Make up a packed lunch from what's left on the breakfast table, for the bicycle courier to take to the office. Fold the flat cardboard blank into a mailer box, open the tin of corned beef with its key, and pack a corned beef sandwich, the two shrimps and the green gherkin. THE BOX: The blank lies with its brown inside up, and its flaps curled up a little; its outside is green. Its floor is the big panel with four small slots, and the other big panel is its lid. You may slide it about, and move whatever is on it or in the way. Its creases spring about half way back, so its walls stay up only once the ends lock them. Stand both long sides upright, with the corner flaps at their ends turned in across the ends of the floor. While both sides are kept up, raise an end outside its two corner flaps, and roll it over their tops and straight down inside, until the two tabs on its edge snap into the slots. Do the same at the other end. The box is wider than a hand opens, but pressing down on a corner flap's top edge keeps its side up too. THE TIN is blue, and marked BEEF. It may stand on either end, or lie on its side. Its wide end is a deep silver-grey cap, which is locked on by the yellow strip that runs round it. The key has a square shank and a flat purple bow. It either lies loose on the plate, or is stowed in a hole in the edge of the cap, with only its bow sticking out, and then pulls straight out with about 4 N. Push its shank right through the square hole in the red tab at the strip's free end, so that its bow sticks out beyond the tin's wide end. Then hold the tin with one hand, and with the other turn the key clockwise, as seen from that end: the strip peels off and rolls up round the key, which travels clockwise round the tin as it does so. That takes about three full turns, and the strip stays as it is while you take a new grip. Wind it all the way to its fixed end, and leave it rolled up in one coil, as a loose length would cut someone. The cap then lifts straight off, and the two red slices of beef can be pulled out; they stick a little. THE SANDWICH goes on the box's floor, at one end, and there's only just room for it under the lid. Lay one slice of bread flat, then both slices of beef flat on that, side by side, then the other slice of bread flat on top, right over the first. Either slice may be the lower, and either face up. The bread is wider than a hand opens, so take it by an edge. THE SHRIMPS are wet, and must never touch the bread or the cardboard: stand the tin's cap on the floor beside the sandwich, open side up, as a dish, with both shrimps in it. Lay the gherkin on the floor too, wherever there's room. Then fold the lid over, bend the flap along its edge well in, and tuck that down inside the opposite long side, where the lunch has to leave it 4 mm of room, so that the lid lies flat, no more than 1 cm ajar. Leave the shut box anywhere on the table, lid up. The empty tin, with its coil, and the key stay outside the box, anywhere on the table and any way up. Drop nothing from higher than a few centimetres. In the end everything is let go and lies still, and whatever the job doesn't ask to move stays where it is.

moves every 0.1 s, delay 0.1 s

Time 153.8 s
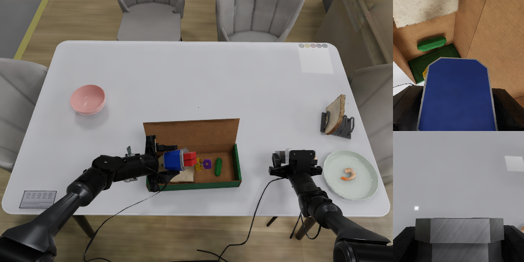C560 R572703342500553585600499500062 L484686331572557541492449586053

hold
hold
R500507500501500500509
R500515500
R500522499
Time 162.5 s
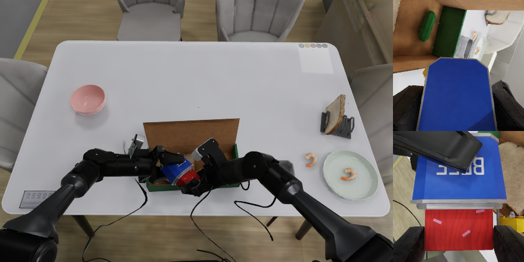C560 R496681312431572511558546567056 L485682324586547519542412523054

R516506483 L498500502
R511505488 L498500503
R510505490 L498500503
R510505490 L498500502
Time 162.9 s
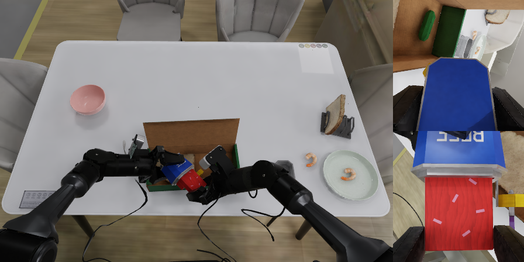C560 R500682308431571511558545568056 L485682324587547519542412522054

R510505489497499498500 L498500502
R508503490 L501500499
R507502491 L502500497
R508502491 L502499497
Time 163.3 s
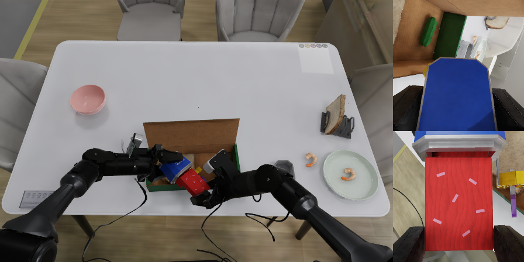C560 R503683305432572511558545568056 L484682326586547521543412523054

R507502491 L502499497
R505502493 L502499497
R503502496 L501500498
R502502497 L501500498
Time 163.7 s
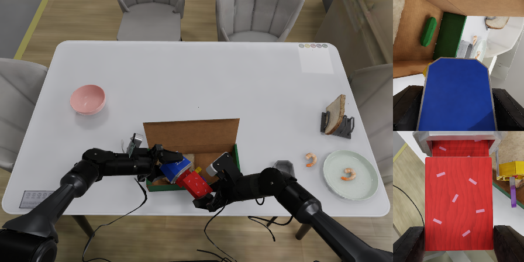C560 R504683304432572511559545567056 L484682326586547521543412523054

R502502497
R501502497
R501502498
R501501498
hold
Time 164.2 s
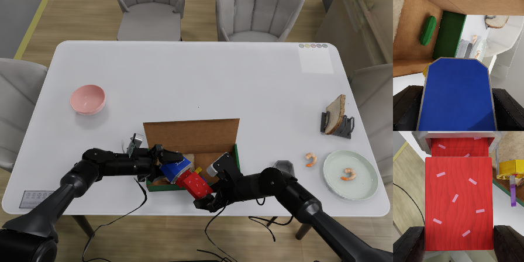C560 R505684303432572510558545567056 L485682326586547521542412523054

hold
hold
R493504506496502494500 L471502505499489500500
R486508511491503489500 L441504510498479500500
R480511516488506485500 L421506515497471501500
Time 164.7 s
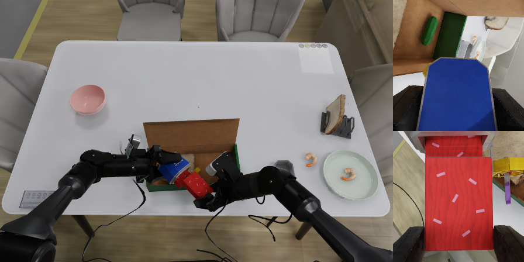C560 R504684304435575509560545566056 L480682326585547525541412526054

R478513518488508483500 L416507516498469501500
R479513520491510482500 L416507518498469501500
R480513521494512482500 L414507520498469500500
R480513523498514483500 L416504525499472500500
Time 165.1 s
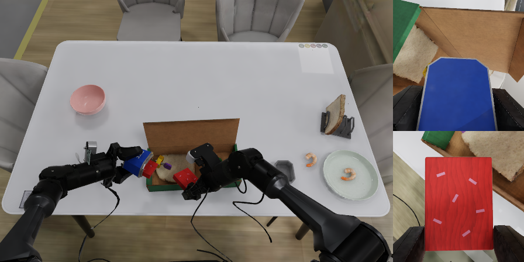C560 R497689310452588502574540555056 L453683331571547552529413539054

R480512524501515484500 L420502528500476501500
R480510526504516485500 L422499535501480501500
R480507527506516485500 L422499541501483501500
R479505528509517487500 L443502531501488501500
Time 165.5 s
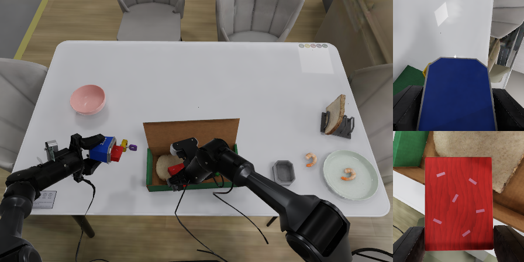C560 R490696317471596505588525540056 L426681341553546571518412544054

R479502528512518489500 L464504519500493501500
R479499527515518491500 L484505508
R480496527516518492500 L492504505
R479493527518518494500 L495504503
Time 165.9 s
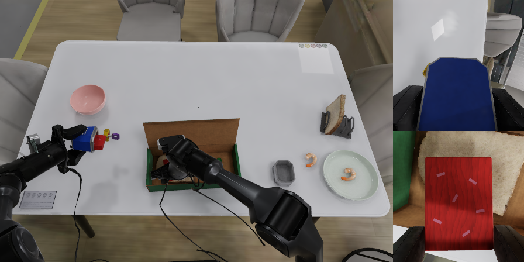C560 R482701324488598516597508523056 L415681347547546575514412545054

R479491528519518496500 L495504502
R487486521516512498500 L496504502
R495482515513506500500 L496504502
R501479512510501500500 L496504501
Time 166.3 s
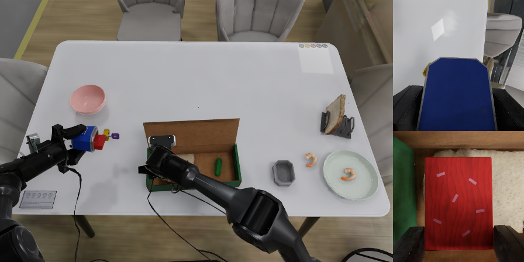C560 R475705329498596527600500505056 L415681347547546575514412545054

R501477511509500501500 L497502501
R501477510509499501500 L497501500
R501478510509499501500 L498501500
R501479509508499501500
